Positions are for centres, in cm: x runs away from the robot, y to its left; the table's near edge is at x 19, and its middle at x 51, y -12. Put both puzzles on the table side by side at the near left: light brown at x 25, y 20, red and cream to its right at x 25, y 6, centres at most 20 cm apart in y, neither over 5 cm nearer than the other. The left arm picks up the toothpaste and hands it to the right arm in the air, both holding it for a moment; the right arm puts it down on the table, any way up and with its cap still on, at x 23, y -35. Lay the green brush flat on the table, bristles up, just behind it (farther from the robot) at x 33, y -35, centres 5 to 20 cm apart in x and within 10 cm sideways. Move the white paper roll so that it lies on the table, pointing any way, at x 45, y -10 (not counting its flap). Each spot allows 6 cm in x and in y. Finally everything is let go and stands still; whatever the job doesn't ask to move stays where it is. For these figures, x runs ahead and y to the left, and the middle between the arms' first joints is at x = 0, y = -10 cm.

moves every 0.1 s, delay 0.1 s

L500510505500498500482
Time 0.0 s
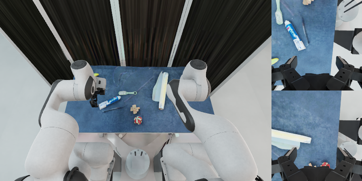C561 R566711352501600501498501400085e563626232 L438715351502600495501495400085e438625236

L500519510500495500482
L499530516501492500486
L499540519500490501500
L499546519499489501500
L499547520499489501500
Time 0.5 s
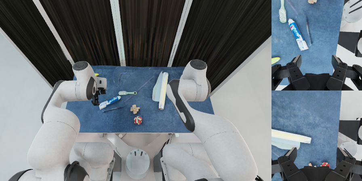C561 R566711352501600501498501400085e563626232 L438720355502600498507498400067e438623241

L500547520499489501500
L500546520499488500500
L500546520500488500500
L499546520500488500500
L499546520500488501500
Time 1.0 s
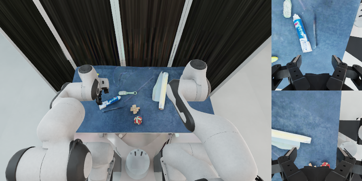C561 R566711352501600501498501400085e563626232 L438735362502600499519498402067e439619256

L500546520499488501500
L500546520499488501500
L500545521499489501500
L500533517499491500500
L499530517499492500500
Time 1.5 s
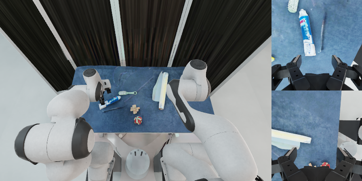C561 R566711352501600501498501400085e563626232 L438749368501600500531499405067e439618272

L499527517500493500500
L499526516500493501500
L500522513499494501500
L500520512499495501500
L499518511500495501500
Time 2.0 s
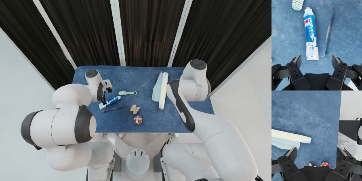C561 R566711352501600501498501400085e563626232 L438756372501600500538499407067e438618283

L498517511500496501500
L498516509500496501500
L498516509500496501500
L498516509500496501500
L498515508499497501500
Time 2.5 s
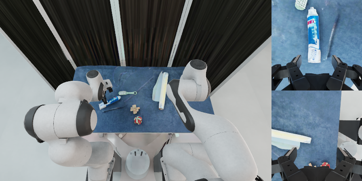C561 R566711352501600501498501400085e563626232 L438760375501600500541500409067e438619288

L498512506
L498509505
L498507505
L498506504
L498506503
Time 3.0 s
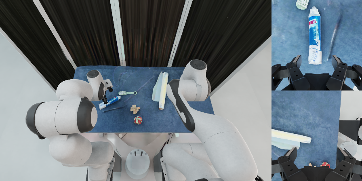C561 R566711352501600501498501400085e563626232 L438762376501600500542499409067e438620291

L499506502
L499505502
L500503501
hold
hold
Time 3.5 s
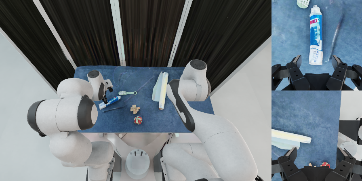C561 R566711352501600501498501400085e563626232 L438764377500600499543499410067e438621293

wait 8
L500508499
L499517500
L499528499
L499537498
L499533497
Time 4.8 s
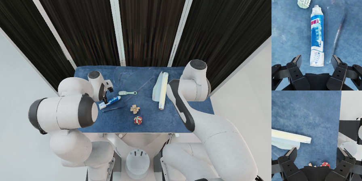C561 R566711352501600501498501400085e563626232 L438767377500600500543500410067e438622296

L499532497
L499528499
L498525500
L498520500
L497518501
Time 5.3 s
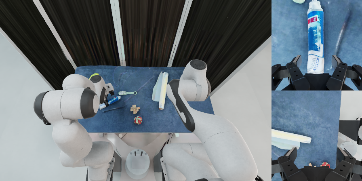C561 R566711352501600501498501400085e563626232 L438776376501600500543499410067e437625304

L497516502
L497515503
L497515503
L496515503
L496515503
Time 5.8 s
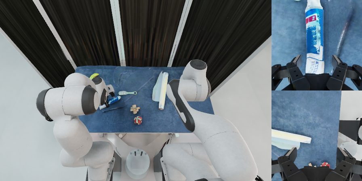C561 R566711352501600501498501400085e563626232 L438781376501600500543499410067e437627308

L496512502
L496509502
L496507503
L496505503
L496505503
